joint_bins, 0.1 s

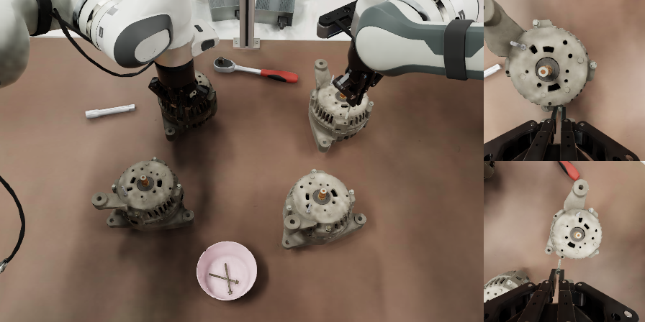R joints 9 28 22 -94 -13 120 2, 599 -220 209, 1 0 -100, 53 -85 1, 8. L joints -14 48 -26 -76 22 118 -30, 629 146 127, 0 0 -100, -21 -98 0, 8. Camera 0 0 911, 53 1 -84, 2 -100 0

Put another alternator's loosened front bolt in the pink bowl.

130 115 132 110 130 139 135 0 128 128 128 128 128 128 123 0
